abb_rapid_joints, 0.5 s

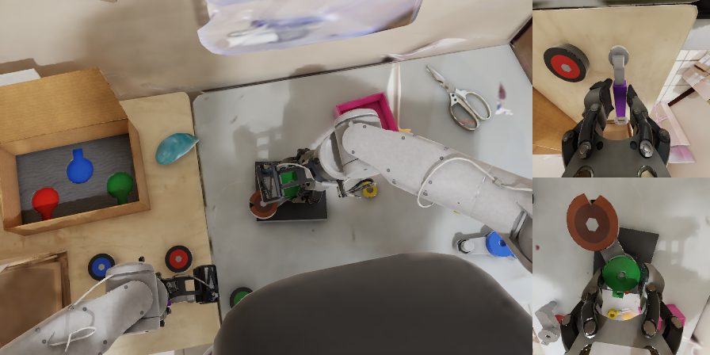R joints -26 -58 4 -78 -45 -39 40, 403 -54 64, -1 43 -90, 100 5 1, 61. L joints 55 -32 -15 -115 60 -27 -64, 216 236 43, 0 0 -100, -100 1 0, 22. Camera 183 36 1088, 23 -4 -97, -16 -99 0
T_ROB_R: MoveAbsJ [-26.5,-58.1,4.1,-77.8,-45.4,-38.5,39.9], vmax, fine, tool0;
T_ROB_R: g_MoveTo 60.9;
T_ROB_L: MoveAbsJ [55.0,-32.4,-14.8,-114.7,60.3,-27.1,-64.1], vmax, fine, tool0;
T_ROB_L: g_MoveTo 21.7;

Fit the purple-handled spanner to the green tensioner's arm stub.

T_ROB_R: MoveAbsJ [-25.7,-58.2,3.0,-77.7,-44.9,-38.2,39.7], vmax, fine, tool0;
T_ROB_R: g_MoveTo 78.1;
T_ROB_L: g_MoveTo 0.0;
